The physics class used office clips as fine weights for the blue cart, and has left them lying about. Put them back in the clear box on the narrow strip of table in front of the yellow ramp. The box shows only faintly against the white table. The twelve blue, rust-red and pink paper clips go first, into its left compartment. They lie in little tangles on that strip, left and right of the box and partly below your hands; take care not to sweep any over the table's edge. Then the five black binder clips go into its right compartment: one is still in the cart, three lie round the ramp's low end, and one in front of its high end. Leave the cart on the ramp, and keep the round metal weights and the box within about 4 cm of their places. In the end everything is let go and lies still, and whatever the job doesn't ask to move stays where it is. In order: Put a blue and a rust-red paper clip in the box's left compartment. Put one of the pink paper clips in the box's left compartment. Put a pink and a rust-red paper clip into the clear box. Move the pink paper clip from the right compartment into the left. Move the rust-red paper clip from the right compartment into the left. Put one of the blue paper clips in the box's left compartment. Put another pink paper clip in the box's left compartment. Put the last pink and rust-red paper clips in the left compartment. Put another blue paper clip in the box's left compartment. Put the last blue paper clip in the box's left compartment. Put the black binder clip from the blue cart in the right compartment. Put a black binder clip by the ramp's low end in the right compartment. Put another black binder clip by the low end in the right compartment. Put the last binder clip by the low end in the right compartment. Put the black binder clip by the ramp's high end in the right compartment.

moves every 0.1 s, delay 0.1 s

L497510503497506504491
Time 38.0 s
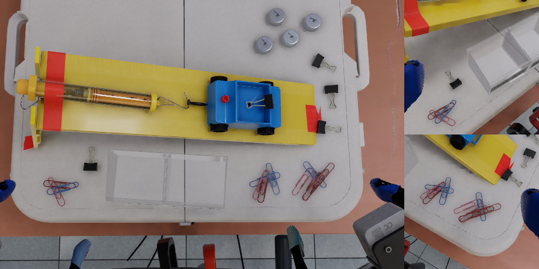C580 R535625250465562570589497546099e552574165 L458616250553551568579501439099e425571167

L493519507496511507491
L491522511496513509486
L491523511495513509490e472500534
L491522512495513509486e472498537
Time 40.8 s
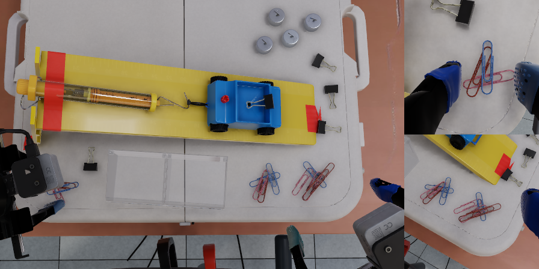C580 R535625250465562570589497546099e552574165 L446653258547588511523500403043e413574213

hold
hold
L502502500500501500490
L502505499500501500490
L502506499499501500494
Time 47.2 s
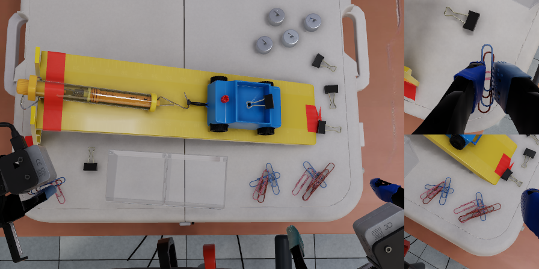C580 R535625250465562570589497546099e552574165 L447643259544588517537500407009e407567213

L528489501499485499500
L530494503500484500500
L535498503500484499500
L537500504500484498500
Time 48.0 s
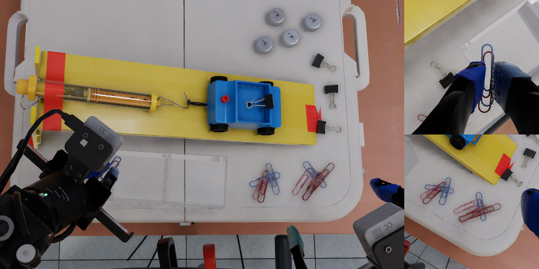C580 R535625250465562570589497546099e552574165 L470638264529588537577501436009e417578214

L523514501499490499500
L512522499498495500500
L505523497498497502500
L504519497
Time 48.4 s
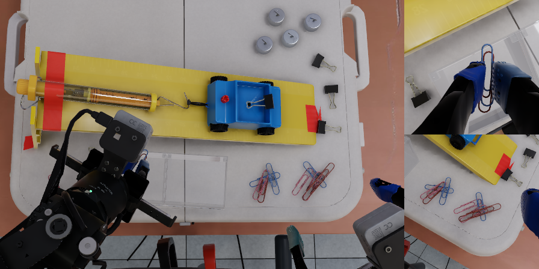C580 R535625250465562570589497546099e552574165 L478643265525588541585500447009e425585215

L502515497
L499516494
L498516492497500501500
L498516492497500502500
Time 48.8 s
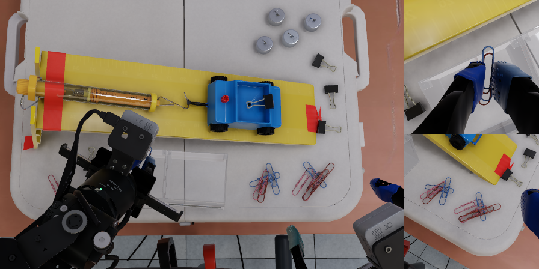C580 R535625250465562570589497546099e552574165 L479646267525587543585501448009e427586215

L499513494
L501511496
L502509497
L503506496
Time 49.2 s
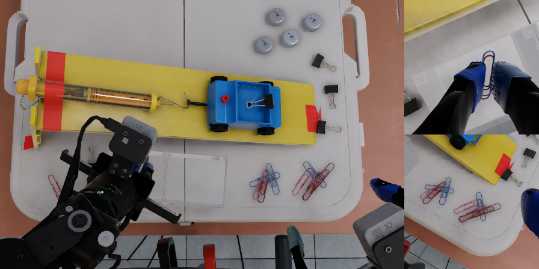C580 R535625250465562570589497546099e552574165 L478651265523588541586502449009e429587215

L502504496
L503502497
L503502497
L503502497
L502502497
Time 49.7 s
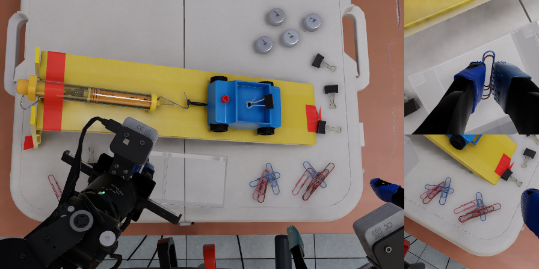C580 R535625250465562570589497546099e552574165 L478651265523588541586501449009e429587215

L501502498
L501502499
L501501499
hold
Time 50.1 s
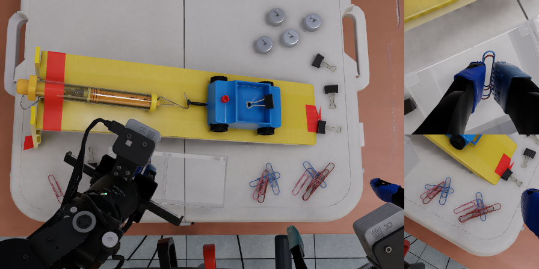C580 R535625250465562570589497546099e552574165 L478652265523588541586501448009e429587215

hold
hold
L500500500500500500508
L500500500500500500508
L500500500500500500506
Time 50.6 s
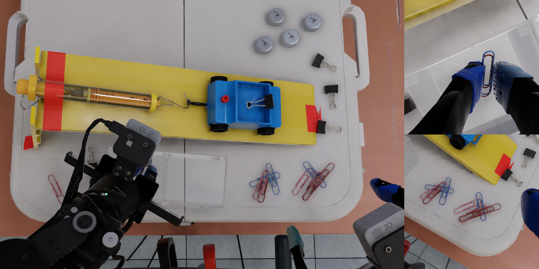C580 R535625250465562570589497546099e552574165 L478652265523588540585501448013e429587215

hold
hold
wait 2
L498479499500498500500
L496459499499496500500
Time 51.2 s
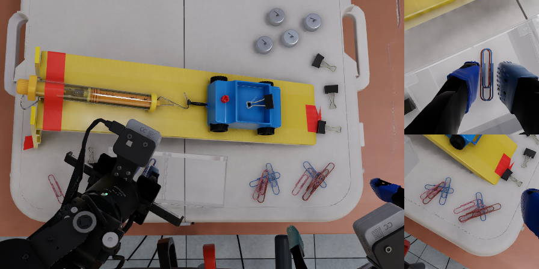C580 R535625250465562570589497546099e552574165 L478652265523588540585501448017e429587215

L491464501500491498500
L485478503501486498500
L477491498499483500507
L475497494498482500507e498503478
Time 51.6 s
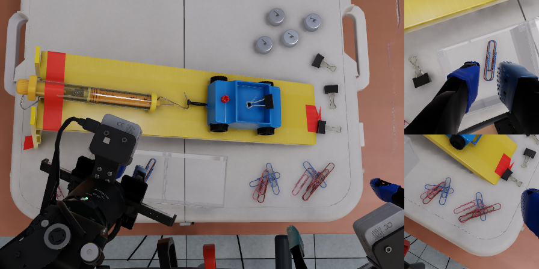C580 R535625250465562570589497546099e552574165 L474640263518589542592500461018e424585213

L473499494498482500508e501505475
L474500493497481499505
L476499494497482499507
L474498495498482499505
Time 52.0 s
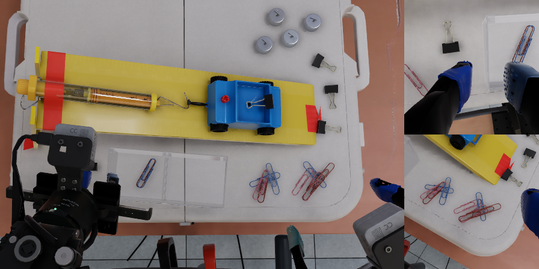C580 R535625250465562570589497546099e552574165 L464640260507591541599499484028e424586205

L472498495499482500506e505503477
L473499495499482501500e510505476
L477501493497481498506
L477501494498481499505
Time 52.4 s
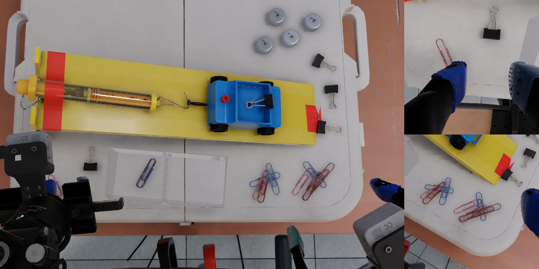C580 R535625250465562570589497546099e552574165 L455640259498592540600500506035e425586198

L478507496499482500506
L482515495498482499500
L487511496498488500500
L494512498499493500500
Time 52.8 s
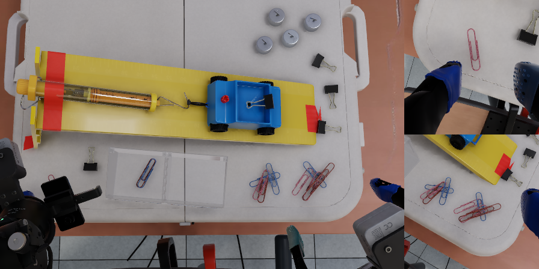C580 R535625250465562570589497546099e552574165 L446643256489593536595499531042e430589193

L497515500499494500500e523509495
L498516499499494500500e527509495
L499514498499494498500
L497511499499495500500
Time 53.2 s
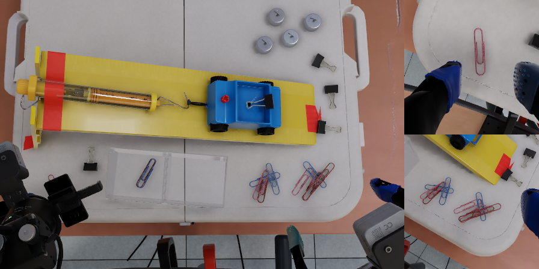C580 R535625250465562570589497546099e552574165 L446649256486593534593500538042e438591191

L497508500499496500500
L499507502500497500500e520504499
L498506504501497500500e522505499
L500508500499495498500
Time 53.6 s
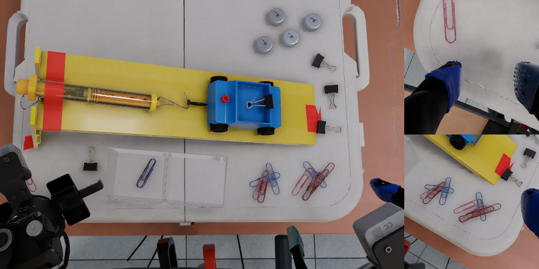C580 R535625250465562570589497546099e552574165 L445652256485593534591500541042e442593191

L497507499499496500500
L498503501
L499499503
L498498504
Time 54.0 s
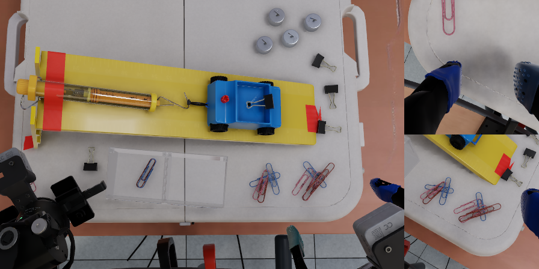C580 R535625250465562570589497546099e552574165 L445655255485594531590500543042e445593191

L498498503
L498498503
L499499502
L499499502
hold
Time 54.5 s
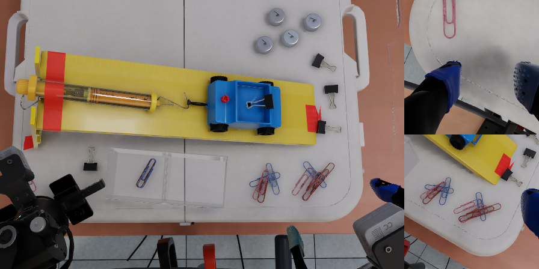C580 R535625250465562570589497546099e552574165 L445654256484593532590500544042e445593191

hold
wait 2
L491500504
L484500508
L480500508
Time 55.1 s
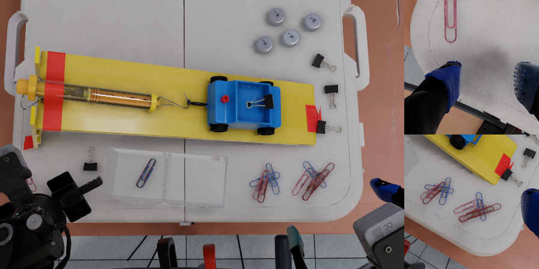C580 R535625250465562570589497546099e552574165 L444654256484593532590500544042e445593191

L487500504
L490501503e503501502
L491501503e504501503
L492501503
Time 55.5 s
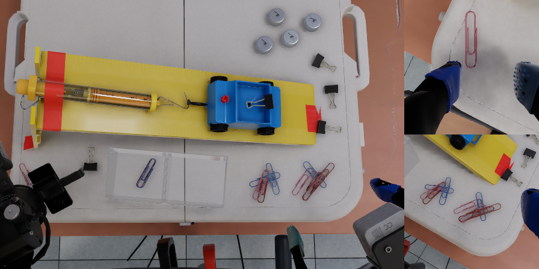C580 R535625250465562570589497546099e552574165 L438654260483593533590501544042e444593194

L494501502499499499500
L493501502
L492501502
L491501502
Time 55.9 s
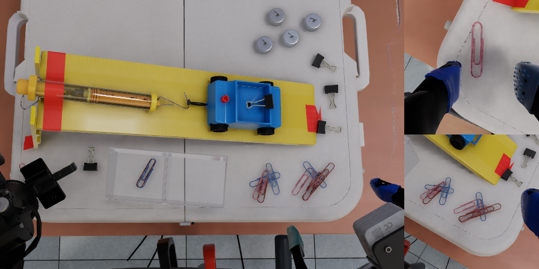C580 R535625250465562570589497546099e552574165 L436654261484593532589500546042e444594195

L493501501
L497500500
hold
hold
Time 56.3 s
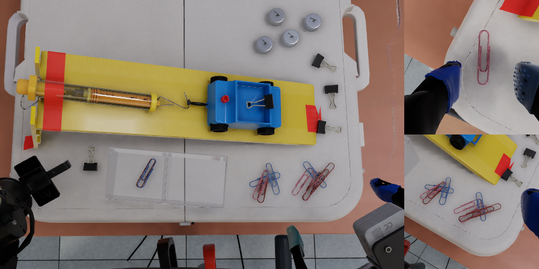C580 R535625250465562570589497546099e552574165 L434654261484593532589500546042e443594196

hold
hold
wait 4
L500505500500501500480
L499508500500501500480
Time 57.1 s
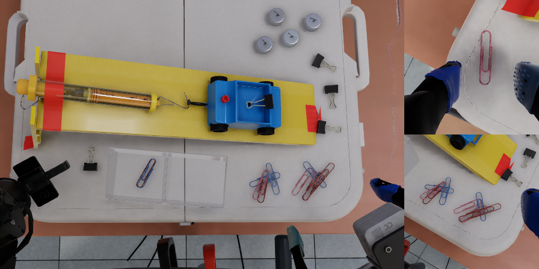C580 R535625250465562570589497546099e552574165 L434654261484593532589500545038e443593196

L499509499500500500489
L500507500
L500506500
L501507500
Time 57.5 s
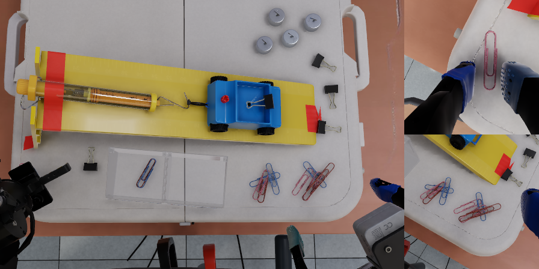C580 R535625250465562570589497546099e552574165 L433657261484593532590501544023e443594197

L501507500
L502506500
L502505498
L503505496
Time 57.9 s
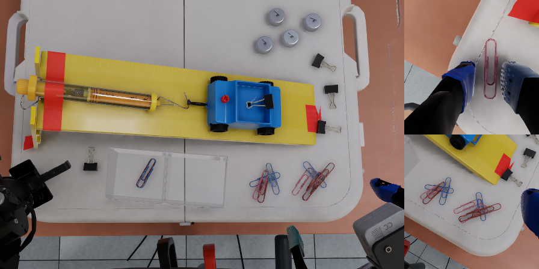C580 R535625250465562570589497546099e552574165 L432658263483593534590500544023e443594197

L503504496
L503504496
L503504495
L503504495
L503504496
L503504496
L503504496499500499486
L503504496499500499486
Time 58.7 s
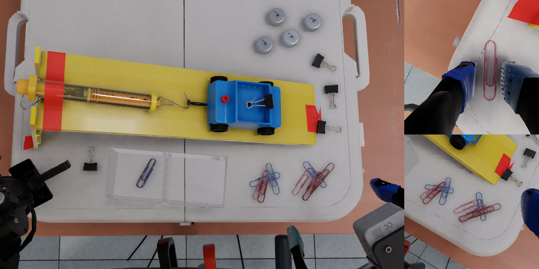C580 R535625250465562570589497546099e552574165 L432658263483593534590500544023e443594198

L502504496498500499493
L502504495
L502504496
L502504496
L510503493499506498500
L518502490499513497500
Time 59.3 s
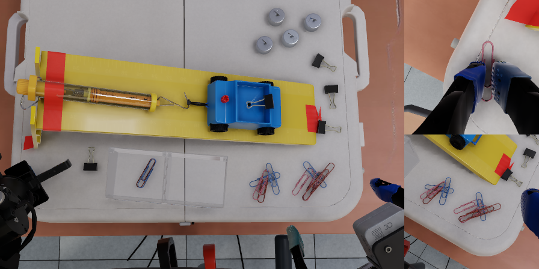C580 R535625250465562570589497546099e552574165 L433658263484593534590500543009e443594197

L524502485499517498500
L527502482499518499500
L517502486499511499500
L515502487498509499500
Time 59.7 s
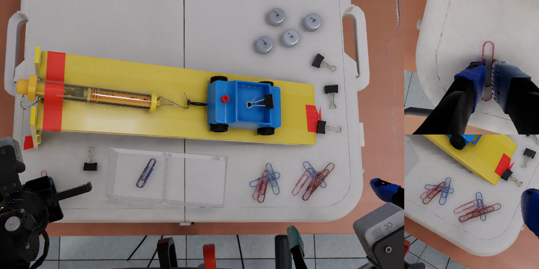C580 R535625250465562570589497546099e552574165 L441658259493593537597498524008e442593193

L516502487498511499500
L518503487499512499500
L511502490499507500500
L510502491498505500500
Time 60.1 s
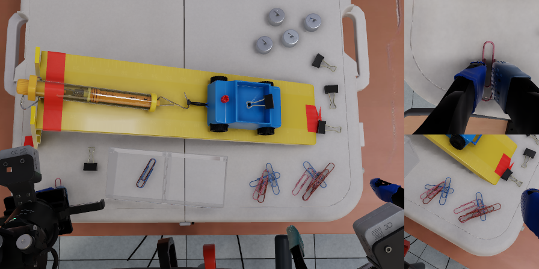C580 R535625250465562570589497546099e552574165 L445658256498593538599498512008e441592190

L510502491498506500500
L510502491499506500500
L509501491499506500500
L509501491499506500500
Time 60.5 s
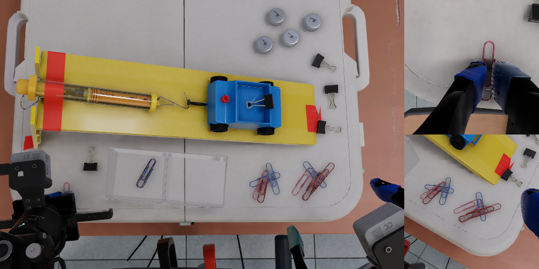C580 R535625250465562570589497546099e552574165 L448658255500593537600498505008e441592189

L509501491499506500500
L508501492499505500500
L505501494499503500500
L503501496
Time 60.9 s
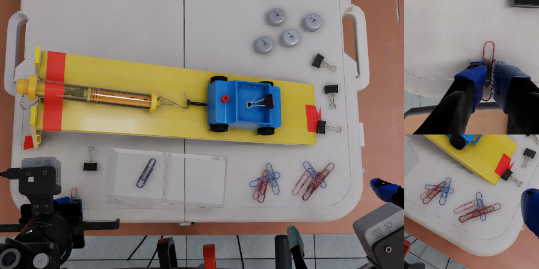C580 R535625250465562570589497546099e552574165 L450658253501593537600499500008e440591187

L502502497
L502502496
L502501497
L502501497
L502501497
L502501497
L501501498
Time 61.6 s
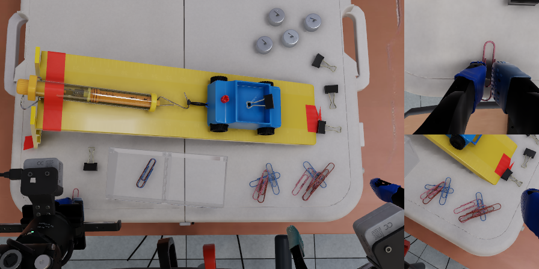C580 R535625250465562570589497546099e552574165 L451658252502593537600499498008e440591187

L501501498
L501501498
L500501494
L500501489
L500501492
L499501496
L498499500
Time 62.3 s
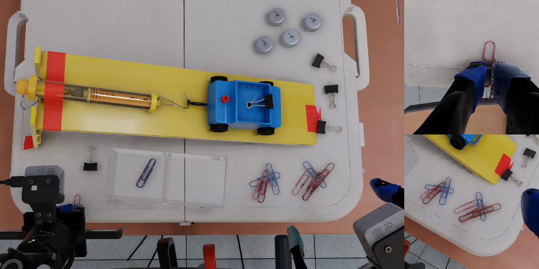C580 R535625250465562570589497546099e552574165 L452658250502593537600498498008e440591185

L498497501
L497497502499500500511
L497497503501500500511
L498497504501499500507
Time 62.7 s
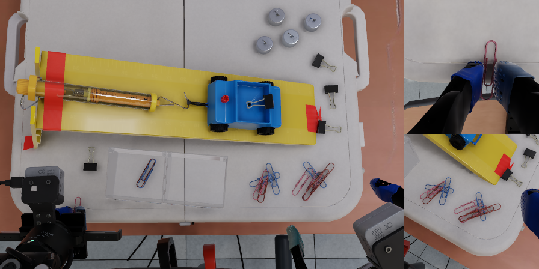C580 R535625250465562570589497546099e552574165 L451658249503594535600498497012e440590185

L497498504
L497498504
L497497505
L498496500502500501514
L498496495501501501514
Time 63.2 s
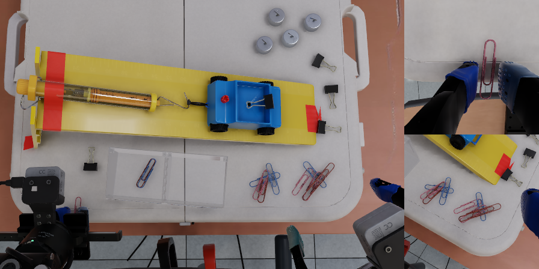C580 R535625250465562570589497546099e552574165 L452658249504594535600497497022e440590185

L498497492500501501507
L498497493
L499497494
L499497494501501501500
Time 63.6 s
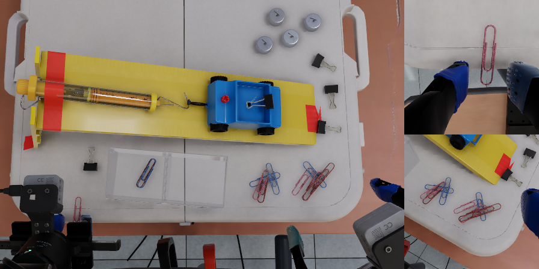C580 R535625250465562570589497546099e552574165 L452657246504594534600498496032e439589183

L499497494
L498498496
L498498499
L499498501
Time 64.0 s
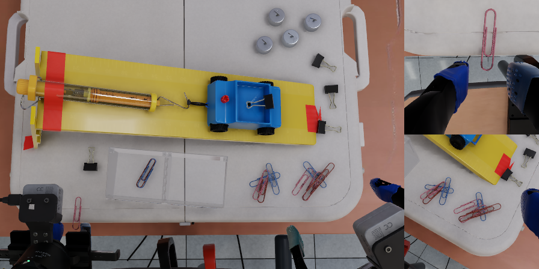C580 R535625250465562570589497546099e552574165 L451656244503594534600498495032e438588181

L499499502
L499499502
L499499502
L499503500501503501489
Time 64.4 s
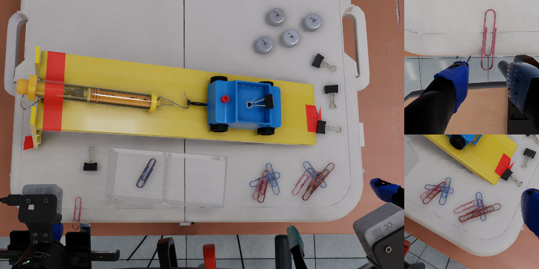C580 R535625250465562570589497546099e552574165 L451656244503594535600498495032e438588180

L500506500501507500489
L500509498500505500494
L500509499
L502505502
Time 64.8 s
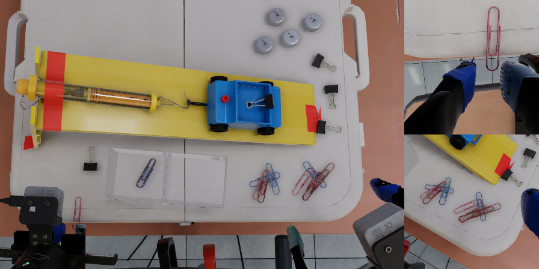C580 R535625250465562570589497546099e552574165 L450658243504593536600500490022e437588181

L502502505
L503500505
L503500503
L504500502500501499487
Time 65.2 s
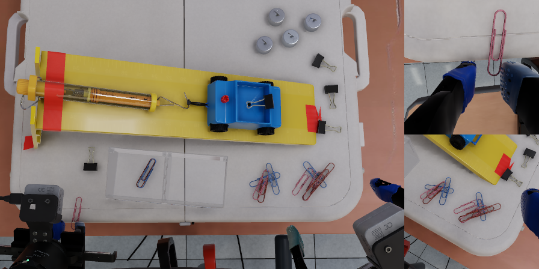C580 R535625250465562570589497546099e552574165 L450659244503593536600500490022e437588182

L503500502500501499487
L503501502500500499494
L502501501
hold
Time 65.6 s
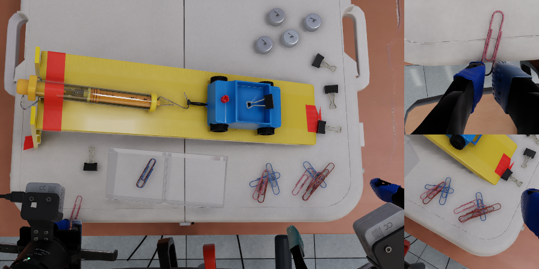C580 R535625250465562570589497546099e552574165 L450659245504593536599500489009e437588182

hold
L500493500
L500486499
L500480504
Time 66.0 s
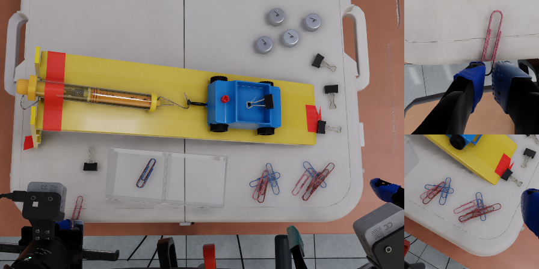C580 R535625250465562570589497546099e552574165 L451658245505593535599499489009e437588182

L497480505
L497487505
L496495503
L496499500
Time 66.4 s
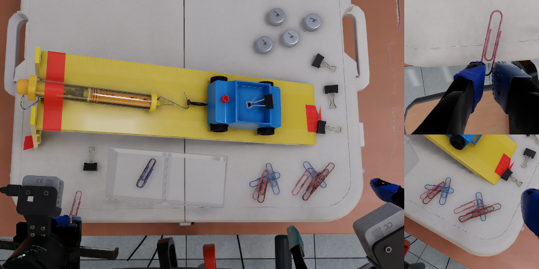C580 R535625250465562570589497546099e552574165 L452652246506593536599498489009e436588181

L497499500
L496499500
L497499500
L497499500
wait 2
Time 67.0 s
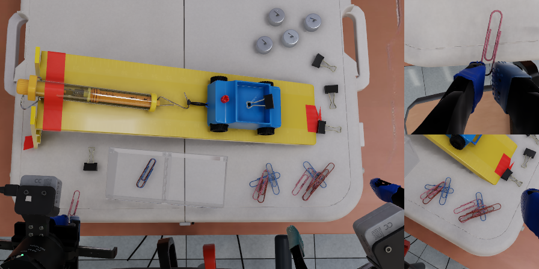C580 R535625250465562570589497546099e552574165 L452652246505593536599498489009e436588181

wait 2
L501479500498500501500
L502458501496500501500
L514461512497501500500
L524475518497501501500
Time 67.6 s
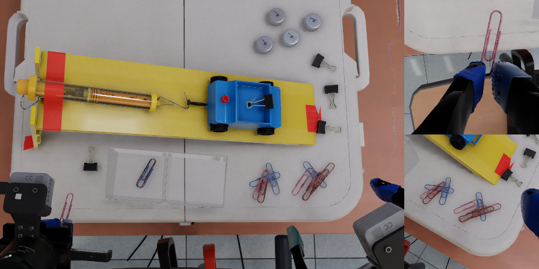C580 R535625250465562570589497546099e552574165 L452644245504595531599499490009e434587181

L529483520497501500500
L534490520497501498500
L535496521497501499500
L535500520497501500500
